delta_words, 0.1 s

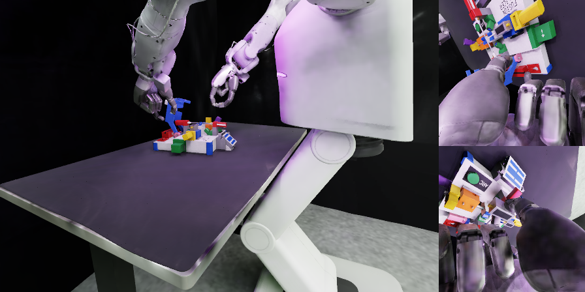R 13 77 923, 7 98 -19, 96 -12 -25, 16, tips -36 -83 196, -33 -105 195, -18 -75 99, 1 -78 90, 19 -87 80. L -183 102 794, 48 83 29, -88 47 12, 35, tips -46 74 198, -44 118 199, -17 75 101, 3 76 93, 21 82 84. Camera 243, 0 26 97, 100 0 0

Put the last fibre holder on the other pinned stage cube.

R left 31 down 23 near 4 tipaway 1 ccw 2 tipleft 3 close 16t500500500i500500500 L right 0 tipaway 0 open 1t500501500i500499500r500500500
